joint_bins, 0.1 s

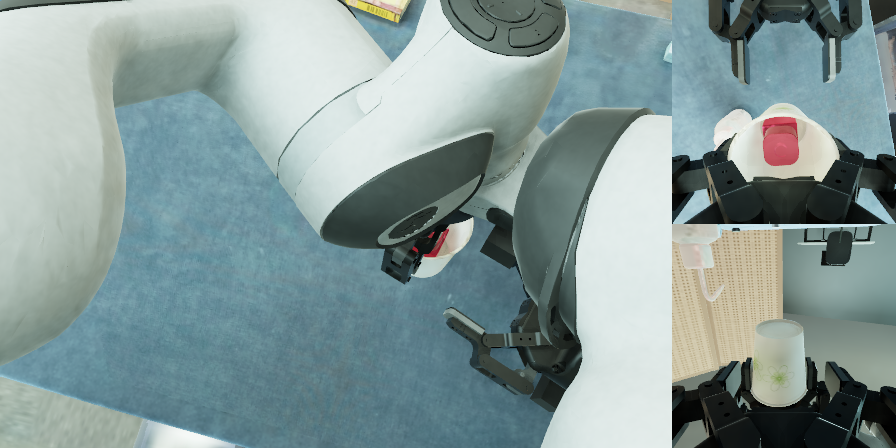R joints 21 37 -47 -155 87 51 -48, 329 -150 185, 31 92 23, -95 31 1, 74. L joints -19 -5 -25 -134 -3 129 22, 353 -93 224, -1 0 -100, -94 33 1, 67. Camera 97 -67 865, 35 9 -93, 24 -97 0

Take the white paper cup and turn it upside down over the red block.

127 128 128 128 128 128 128 222 128 128 128 128 128 128 128 203
